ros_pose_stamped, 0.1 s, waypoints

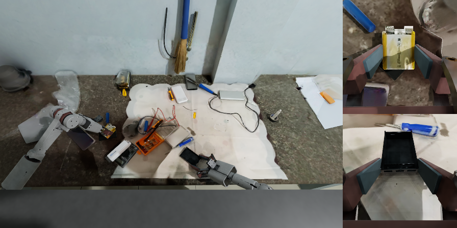R 363 -125 16, 51 57 -64, 75 -66 0, 59. L 524 343 33, 27 -18 -94, -55 -84 0, 51. Base. Head 0 56. Camera 116 1 806, 55 0 -83, 0 -100 0
right_pose: {position: {x: 0.3629, y: -0.1246, z: 0.0158}, orientation: {x: -0.826, y: -0.372, z: -0.386, w: 0.172}}
right_gripper: {position: 0.0586}
left_pose: {position: {x: 0.5244, y: 0.3428, z: 0.0334}, orientation: {x: 0.945, y: -0.281, z: 0.159, w: 0.048}}
left_gripper: {position: 0.0507}
base: {forward: 0.0000, left: 0.0000, turn_left: 0.000}
head: {pan: 0.000, tilt: 0.979}

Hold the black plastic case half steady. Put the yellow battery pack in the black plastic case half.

right_pose: {position: {x: 0.3634, y: -0.1253, z: 0.0167}, orientation: {x: -0.825, y: -0.376, z: -0.383, w: 0.176}}
right_gripper: {position: 0.0173}
left_pose: {position: {x: 0.5244, y: 0.3428, z: 0.0584}, orientation: {x: 0.945, y: -0.281, z: 0.159, w: 0.048}}
left_gripper: {position: 0.0087}
base: {forward: -0.0001, left: 0.0000, turn_left: 0.001}
head: {pan: 0.000, tilt: 0.973}
